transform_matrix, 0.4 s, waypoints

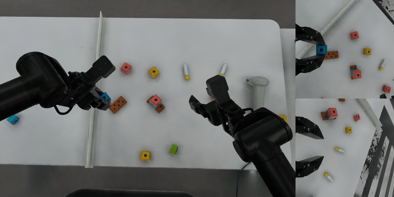R 481 -198 82, 59 27 -76, 46 -89 5, 52. L 460 134 86, 22 -26 -94, -77 -64 0, 31. Camera 116 -23 1155, 31 1 -95, 2 -100 0
right matrix: 0.661 0.458 0.595 0.481 0.374 -0.888 0.267 -0.198 0.650 0.046 -0.758 0.082; gripper: 0.052
left matrix: 0.602 -0.769 0.216 0.460 -0.724 -0.639 -0.260 0.134 0.338 0.000 -0.941 0.086; gripper: 0.031

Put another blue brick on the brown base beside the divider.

right matrix: 0.636 0.393 0.664 0.480 0.291 -0.919 0.266 -0.240 0.715 0.024 -0.699 0.075
left matrix: 0.642 -0.733 0.225 0.457 -0.688 -0.680 -0.254 0.127 0.339 0.008 -0.941 0.070; gripper: 0.019
